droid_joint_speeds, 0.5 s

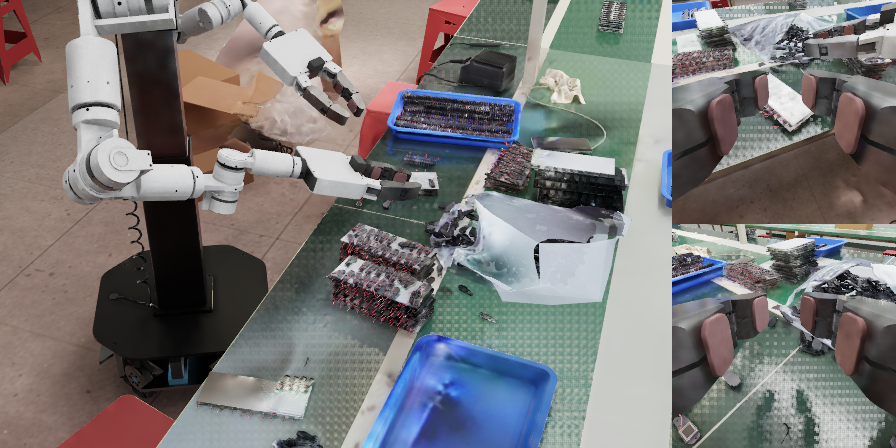R joints 93 -42 -128 -95 132 -18 -85, 597 -397 104, 92 19 -34, 19 -98 -2, 43. L joints -80 -101 159 -111 28 56 -13, 492 -157 173, 58 -67 -46, -76 -64 -4, 48. Torso joints 349. Base. Camera 201 -2036 1131, 11 82 -56, 99 -13 0

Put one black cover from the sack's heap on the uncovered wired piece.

[-0.03, -0.42, -0.03, 0.15, -0.28, -0.49, 0.07, 0.58, 0.00, 0.00, 0.00, 0.00, 0.00, 0.00, 0.00, 0.55, 0.000, 0.000, 0.000, 0.000]
